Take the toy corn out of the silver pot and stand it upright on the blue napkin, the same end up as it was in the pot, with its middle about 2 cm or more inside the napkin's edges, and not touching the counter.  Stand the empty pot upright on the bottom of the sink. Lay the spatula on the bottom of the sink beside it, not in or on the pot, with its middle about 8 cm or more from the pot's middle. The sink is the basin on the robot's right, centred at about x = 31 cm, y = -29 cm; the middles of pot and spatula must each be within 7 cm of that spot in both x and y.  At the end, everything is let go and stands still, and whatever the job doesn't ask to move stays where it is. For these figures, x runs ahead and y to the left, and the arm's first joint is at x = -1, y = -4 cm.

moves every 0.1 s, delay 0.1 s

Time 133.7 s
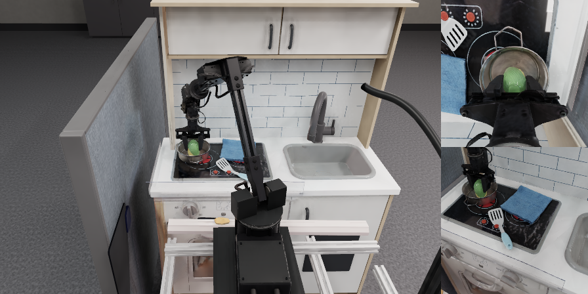C532 R482639467500600498400500495033

R499460506504500501490
R499474506504501501490
R500487505503501501490
R501494503
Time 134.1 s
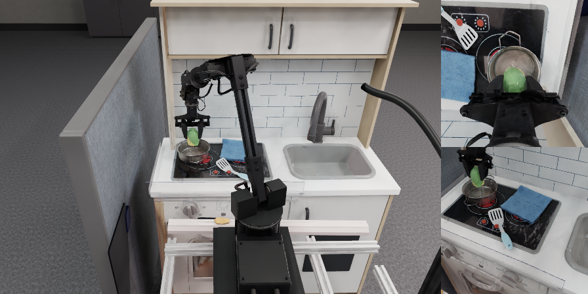C532 R482630467499600500400499495033

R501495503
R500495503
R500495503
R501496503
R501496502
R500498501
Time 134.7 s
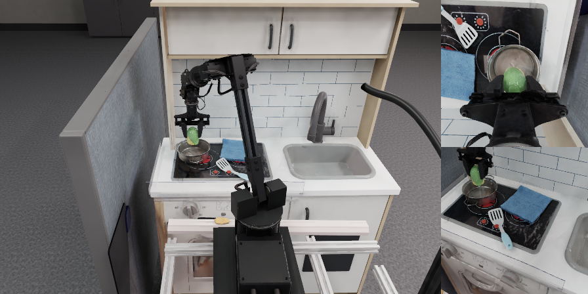C532 R482629468499600501400499495030

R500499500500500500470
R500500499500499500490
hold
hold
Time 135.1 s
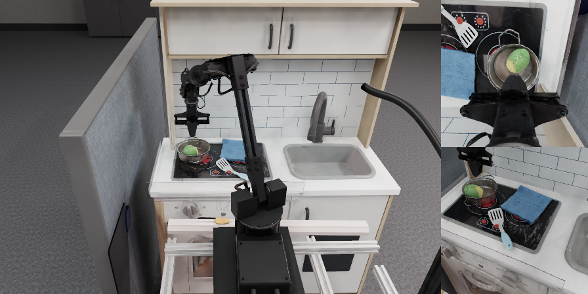C532 R482629468499600501400499495000

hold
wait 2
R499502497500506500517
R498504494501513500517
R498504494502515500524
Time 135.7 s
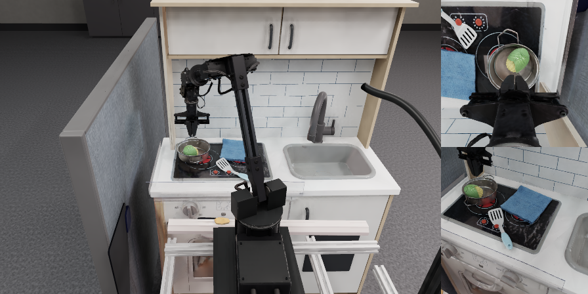C532 R481628468499600502400498505015

R499505494501514499513
R499504493501514498518
R498504493502514499512
R498504493502513499511
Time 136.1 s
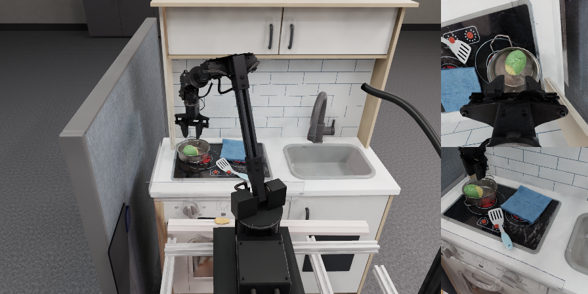C532 R481630466500600504404499527038

R497504494501514499506
R497505493501513499500
R498506492501512499500
R499504494500506499500
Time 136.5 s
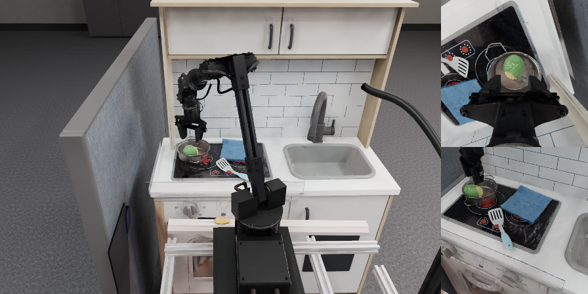C532 R481631464502600505412499547043

R499502497
R499502498
R500501499
R500501498
R499501498
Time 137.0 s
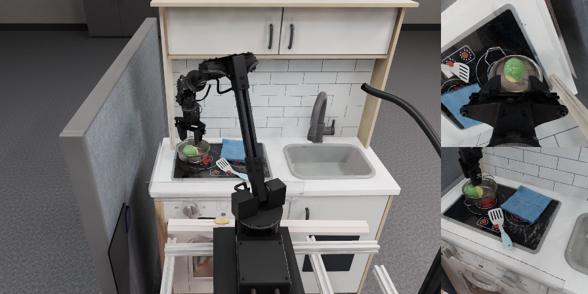C532 R481631464502600505412500548043

R499501499
hold
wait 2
R501508500
R502515500
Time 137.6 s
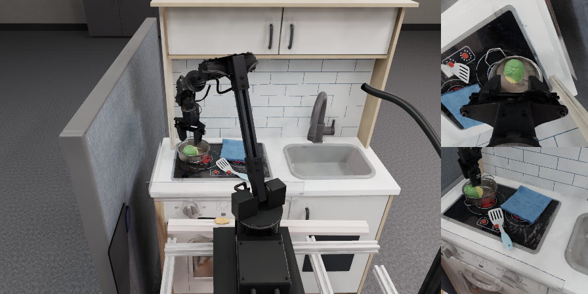C532 R480632464502600506412499547043

R502513499
R502513499
R502514499
R503514499
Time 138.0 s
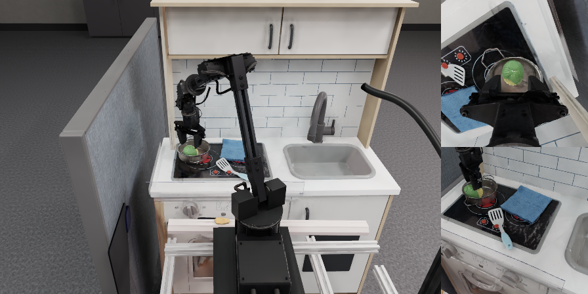C532 R480636464502600507412498547043

R503512499498501498500
R502510499
R502510500
R501507500
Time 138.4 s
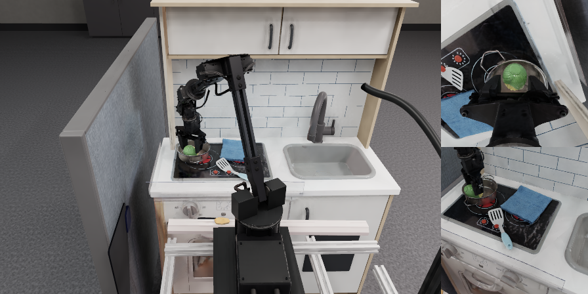C532 R481639464503600506412500548043

R502507499
R502508499
R502507499
R502505499
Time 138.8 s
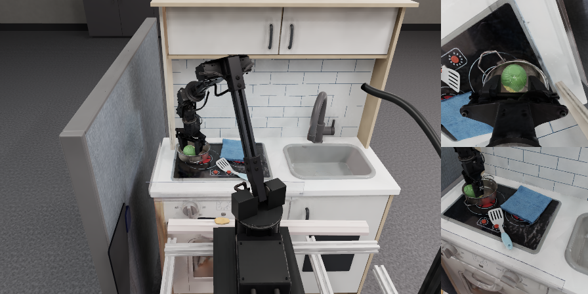C532 R481641464503600506412500547043

R501503500
R501503499
R501503499
R501502500
R501502500
hold
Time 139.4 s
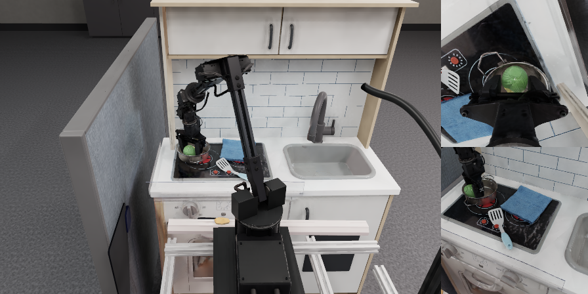C532 R481642464503600505412500548043

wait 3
R499498500501499501500
R498496499
R499496499501499501460
R499498499500499500460
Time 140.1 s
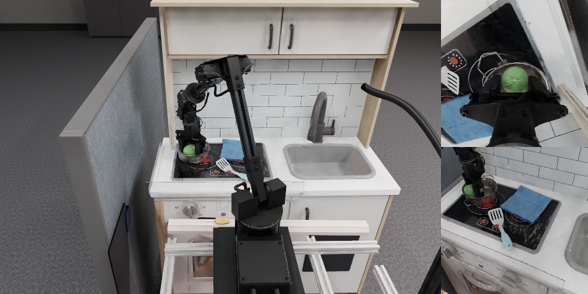C532 R481642463503600506412500548036

R499498499500500500465
R499498500500500501465
R499498500500499501466
R499498499
R499488501
R500478503501500500490
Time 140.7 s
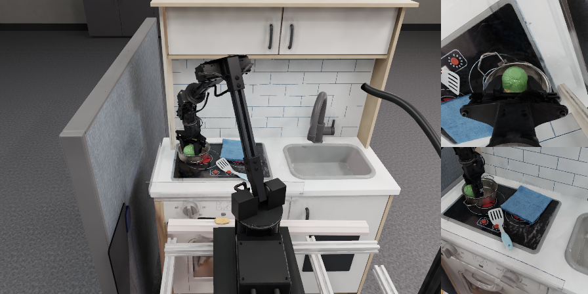C532 R481641463503600506412500547035

R500470505
R500468505502500501490
R499469507503500502490
R499473506502500502490
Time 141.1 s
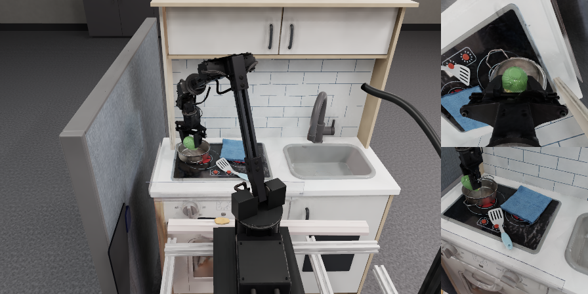C532 R481631463504600506412501547035

R499483505
R499492503
R499497502
R499498502
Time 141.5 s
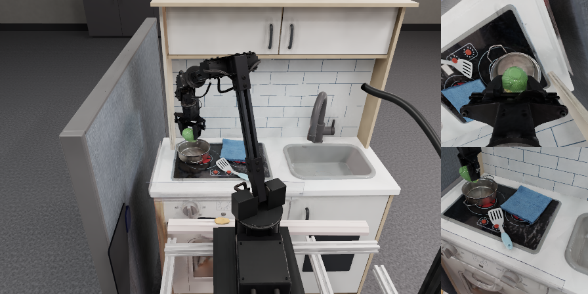C532 R481628464503600507412500547035

R499497502
R499497502
R500498502
R500498501
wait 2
R506499502498494501490
R513498502495487502490
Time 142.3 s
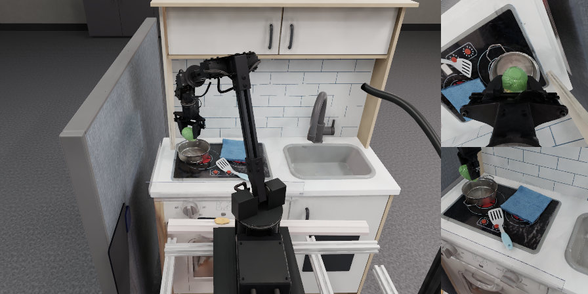C532 R480627464502600506409500542035

R517499503493486503490
R517499504492486502490
R515501504492486501490
R514502504492486501490
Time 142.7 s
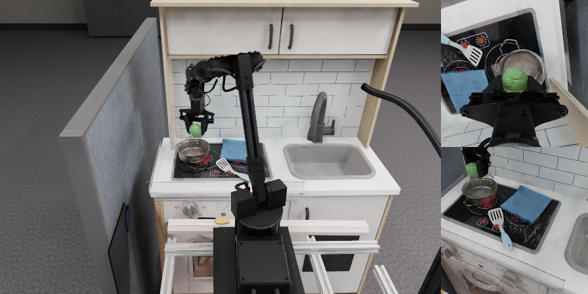C532 R486625465498600496402499519035

R513504502491485500490
R512504502492485500490
R512504502492485500490
R511505502491485499490
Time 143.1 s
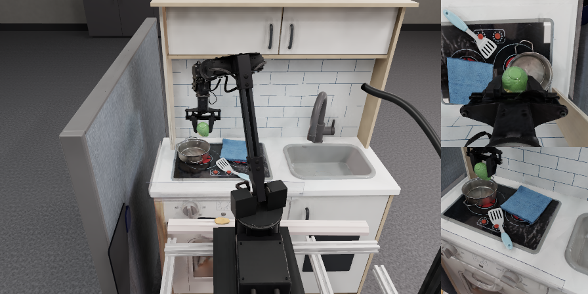C532 R490625465500599485400499495035

R511505502491485498490
R511505502491485498490
R511505502492485497490
R512506502492484496490
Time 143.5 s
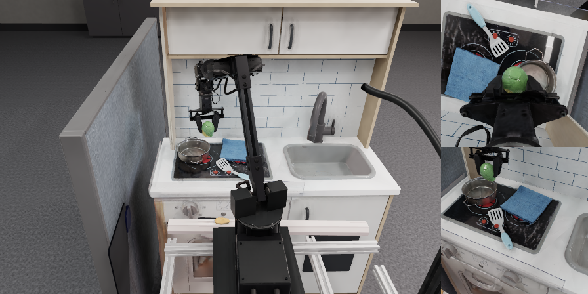C532 R494625466505596474404498473035

R512505502492484496490
R511505502492484495490
R511506502493484495490
R510506502493484495490
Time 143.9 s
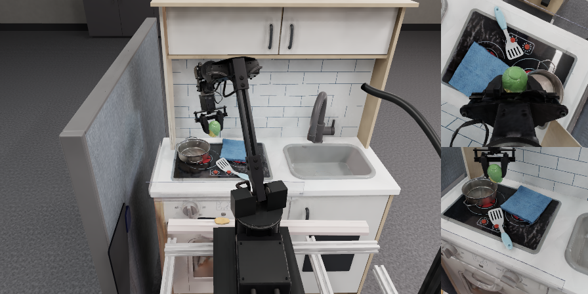C532 R498626466517593467413499451035

R510506501493484494490
R510506501493483494490
R509506501493483493490
R509506501494484493490
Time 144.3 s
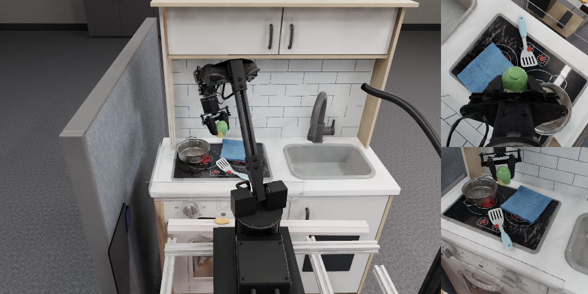C532 R504626467531588465426500433035

R509507501494483493490
R508507501494482492490
R508508500494483492490
R508509500494483492490
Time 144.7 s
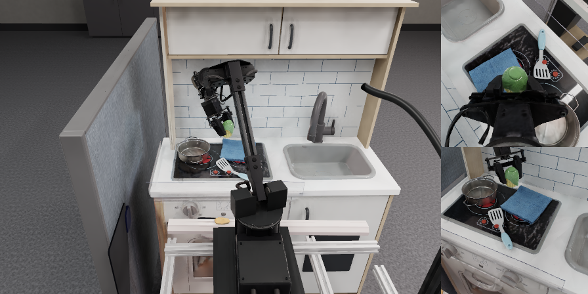C532 R508627469547583469443501418035

R509509501495482492490
R510512500495482491490
R512515500496484492490
R513517500496485493490
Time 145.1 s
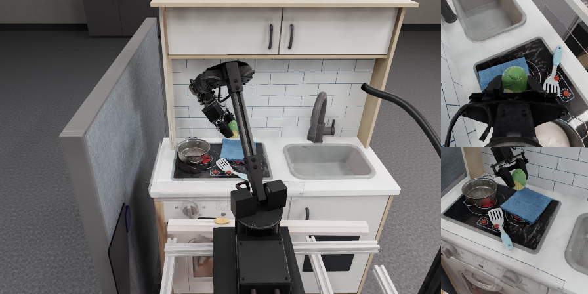C532 R513629470561576477463502407035

R511520499497491495490
R508519499498497498490
R507517499
R507515499
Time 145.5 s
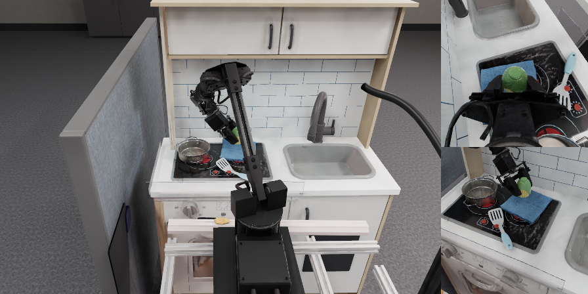C532 R515635471565573481471501404035

R505513498
R505509498
R505509498
R504511498
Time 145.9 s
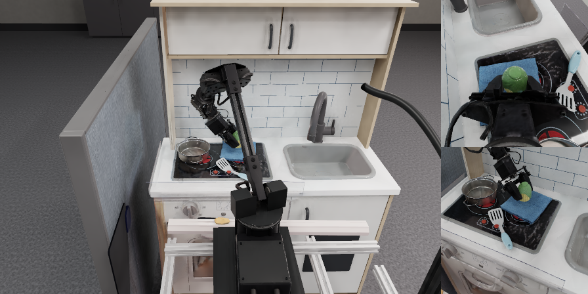C532 R516637471565573481472500404035

R504512498
R504512498
R503508498499500498518
R503506498499500498518
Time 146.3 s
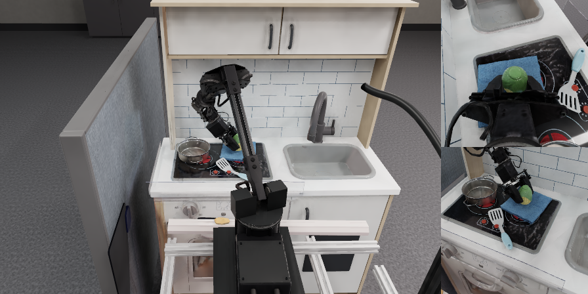C532 R516640471566573481472500404036

R503505498499499498515
R502504498
R502504498
R502504498
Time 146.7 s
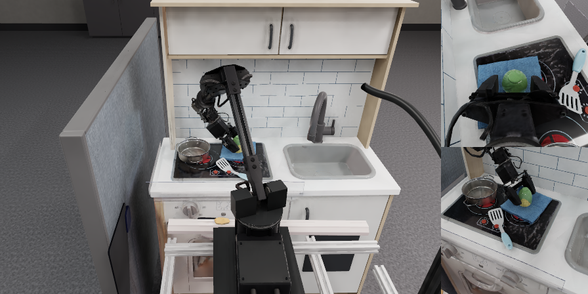C532 R517640471566572481473500404051

R501503498
R501502499
hold
hold
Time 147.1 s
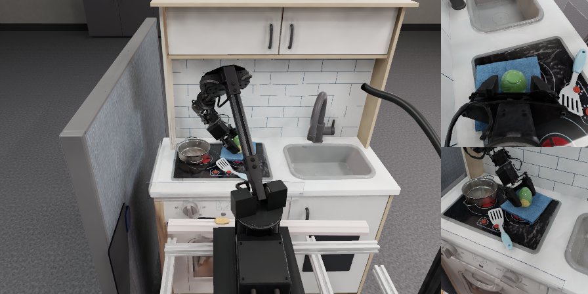C532 R517641471567572481473500404051

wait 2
R496490500
R492479501
R488470499501500502500
R486464498502501503500
R487466491504504508500
R487471485505506514500
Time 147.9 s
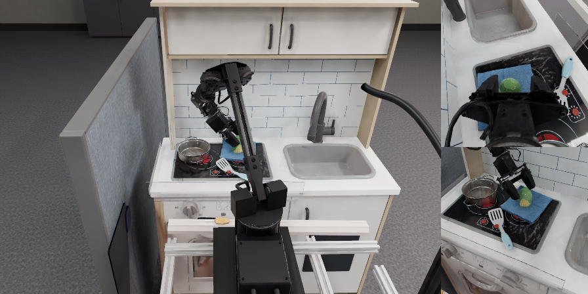C532 R515631469564574479469500405051

R493479481507508516495
R499488477507509515495
R501495478507509515493
R505498480507510515500
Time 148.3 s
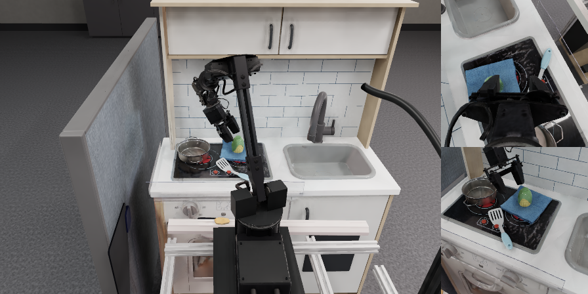C532 R512627460545587480460499408045

R506501481508511515494
R507502482509511515500
R507503482509511514494
R507504482509511514500
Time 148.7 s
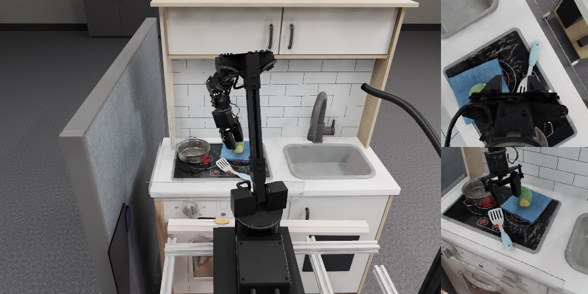C532 R514630453524596485449499414038

R508507481509511514500
R508507482509510512500
R506503488506506507500
R504502490505504506500
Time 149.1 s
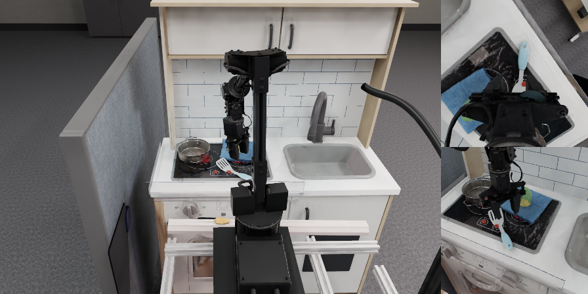C532 R516634446508599493438500421036

R503503491505504506500
R504504490504504505500
R503503493503503504500
R503502494503503503500
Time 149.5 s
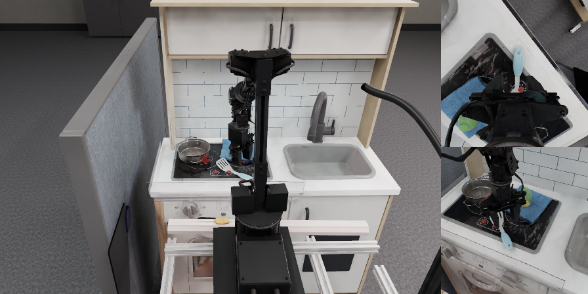C532 R517636442502600497435499424036

R501500498502502502500
R501500497
R501501496
R502502495
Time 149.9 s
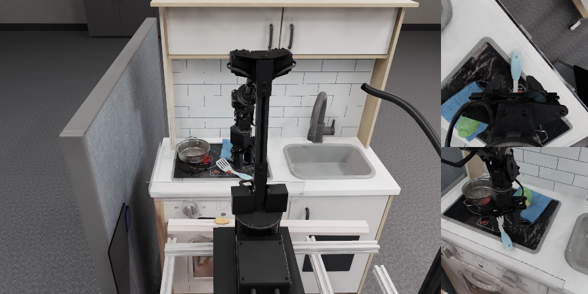C532 R518637441501600498434499425036

R501501497
hold
hold
hold
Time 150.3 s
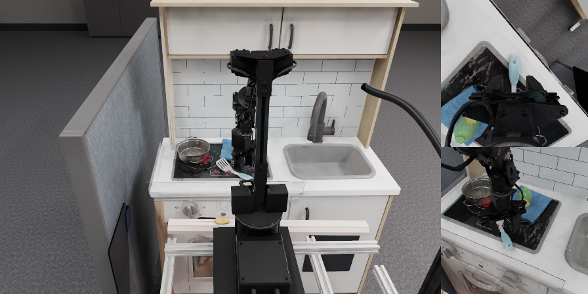C532 R518638440501600498434499425036

hold
hold
hold
hold
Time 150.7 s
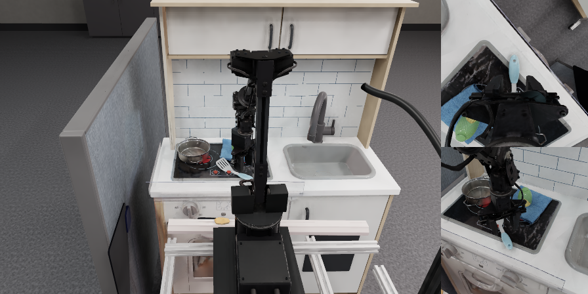C532 R518637440500600499434499425036

hold
R500509499
R501518499
R500521498
R500521496497500500500
R500517496
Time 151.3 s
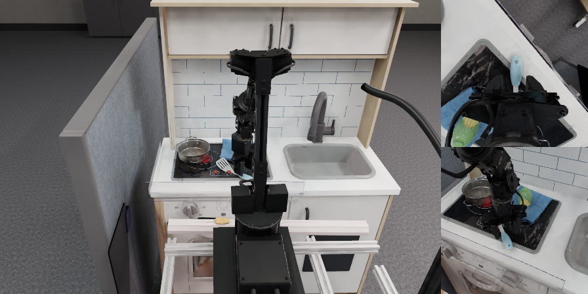C532 R518643441500600502434501425036

R500513497
R500508498498500500464
R500504498498500500464
R500502498499500500478
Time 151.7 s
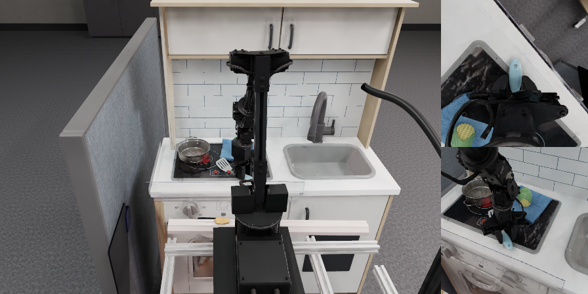C532 R518646440500600500434500425017

R500502498499500500483
R499502498499500500483
R500502498499500500483
R500489501
R500476503501500500490
R500470505
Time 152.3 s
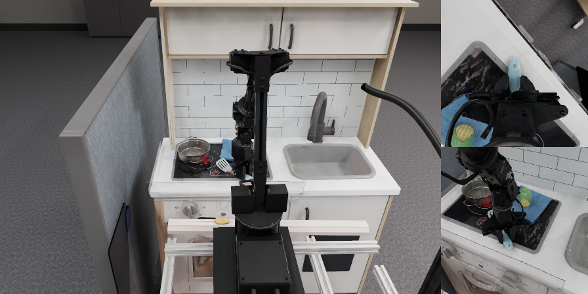C532 R518644438500600497434498425017

R501470508504500500490
R501481508504500500490
R501490506503500500490
R501495504
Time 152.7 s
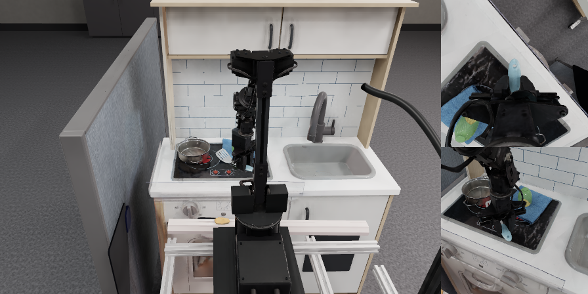C532 R518638439499600500434499425017

R500496504
R500496504
R500496504
R500496503
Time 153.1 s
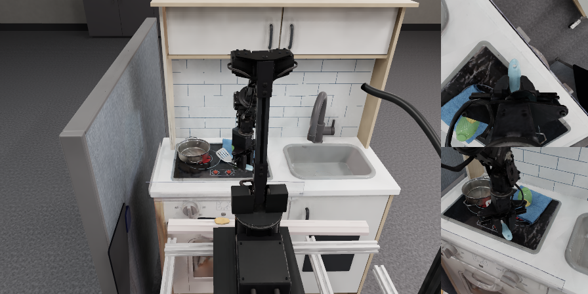C532 R518637440499600500434499425017

R500498502
hold
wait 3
R512501502501502499490
R523502504501505498490
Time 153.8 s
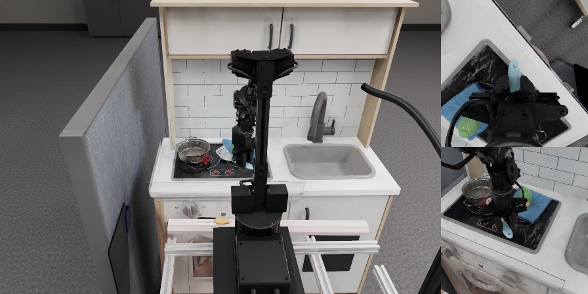C532 R519637440499600501433500426017

R532505505502508498490
R536507505502509498490
R538508504502511497490
R538507504502512497490
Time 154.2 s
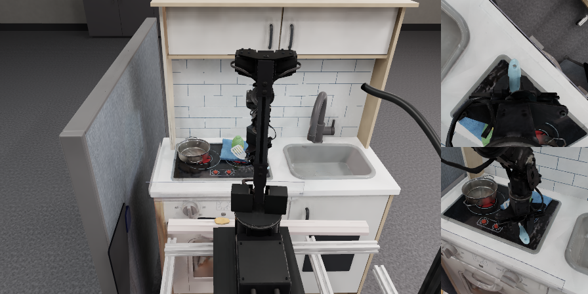C532 R531638442502600503425504434017

R538507502502513497490
R538506502502514496490
R538506501502514496490
R538505501503514496490
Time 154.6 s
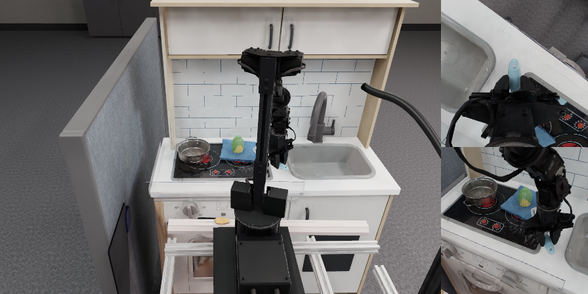C532 R545639444508599506416510446017

R538504500502515496490
R538503500502515496490
R538504500502514495490
R538503500502514495490
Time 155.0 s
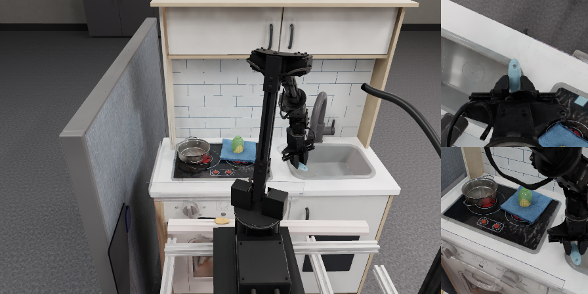C532 R559639444516598507408518464017

R537503501501514496490
R537503503501514496490
R536505504500513496490
R535504505500512496490
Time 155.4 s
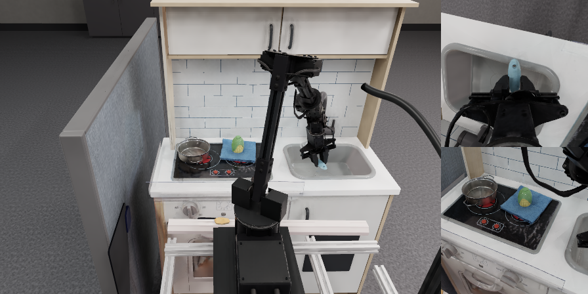C532 R573639447524597507405525482017

R534505508500511497490
R532506511499510497490
R530509515499508498490
R528511517499507498490
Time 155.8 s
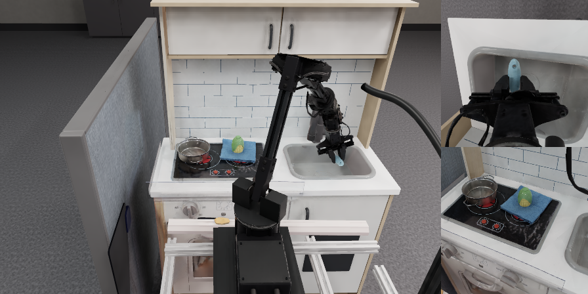C532 R586639452530595504405530495017

R523520515498505499490
R519526511
R512533503
R507534497
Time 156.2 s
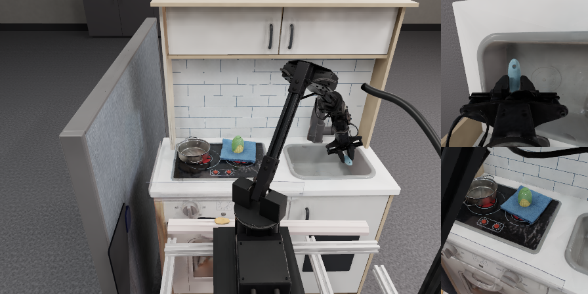C532 R594646457531595501405531498017

R504528495
R503522497
R502519498
R501517498
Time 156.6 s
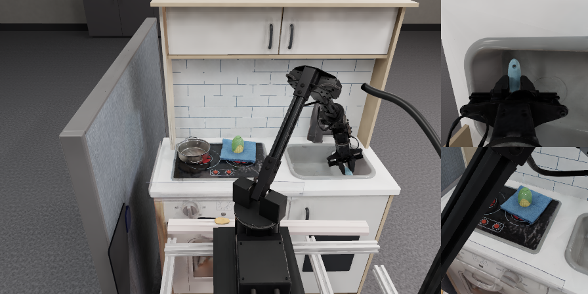C532 R595655456530595500405530499017

R501515498
R501513498
R501509499
R501509499
